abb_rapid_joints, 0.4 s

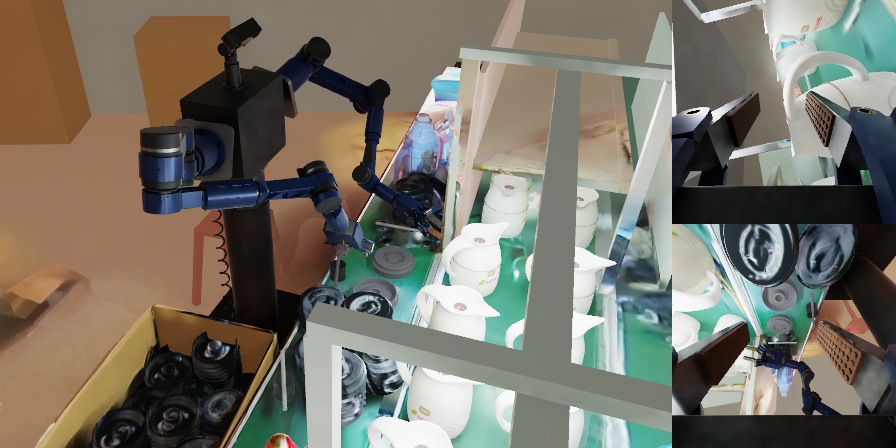R joints 2 14 -112 -50 -53 -52, 414 -225 318, 0 57 -82, -100 -1 0, 67. L joints 41 63 -88 -122 -55 150, 587 117 203, 86 -51 -6, 5 21 -98, 47. Torso joints 118. Base. Camera 821 -1442 1283, -29 77 -56, 94 35 0
T_ROB_R: MoveAbsJ [2.1,14.4,-112.3,-50.3,-53.3,-52.1], vmax, fine, tool0;
T_ROB_R: g_MoveTo 67.2;
T_ROB_L: MoveAbsJ [41.1,62.6,-88.0,-122.1,-55.5,149.8], vmax, fine, tool0;
T_ROB_L: g_MoveTo 46.9;
Set_torso [117.7];
Set_base [0.0,0.0,0.0];

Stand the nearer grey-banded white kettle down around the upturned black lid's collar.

T_ROB_R: g_MoveTo 69.7;
T_ROB_L: MoveAbsJ [38.5,69.3,-76.9,-122.5,-51.9,146.4], vmax, fine, tool0;
T_ROB_L: g_MoveTo 46.4;
Set_base [0.0,0.0,0.1];
